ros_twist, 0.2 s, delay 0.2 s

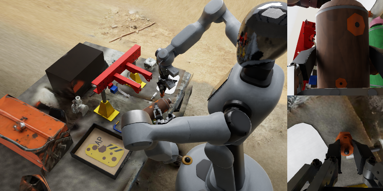R 434 -180 49, 0 0 -100, 33 94 0, 20. L 356 57 191, 56 -80 -20, -35 -1 -94, 76. Camera 40 778 1189, 32 -58 -75, -87 -49 1

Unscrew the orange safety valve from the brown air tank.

right_twist: {linear: {x: 0.003, y: 0.005, z: 0.008}, angular: {x: 0.00, y: -0.01, z: 0.02}}
right_gripper: {position: 0.034}
left_twist: {linear: {x: 0.000, y: 0.000, z: 0.000}, angular: {x: 0.00, y: 0.00, z: 0.00}}
left_gripper: {position: 0.035}
